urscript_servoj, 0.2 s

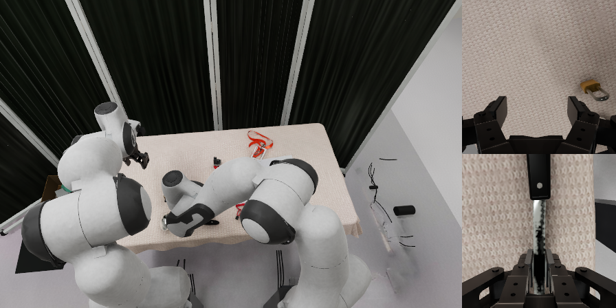R joints 37 28 17 -124 -9 149 106, 315 208 37, -6 1 -100, -100 1 6, 11. L joints 9 1 8 -132 0 133 -14, 489 401 200, -1 0 -100, -23 -97 0, 61. Camera -105 11 1156, 56 0 -83, 0 -100 0
servoj([0.6373, 0.4857, 0.2975, -2.1688, -0.1651, 2.6076, 1.8490]) # right
rq_move(222) # right
servoj([0.1594, 0.0198, 0.1347, -2.3054, -0.0027, 2.3214, -0.2520]) # left
rq_move(72) # left

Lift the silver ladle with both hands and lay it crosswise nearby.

servoj([0.6358, 0.4769, 0.2984, -2.1840, -0.1655, 2.6141, 1.8497]) # right
rq_move(254) # right
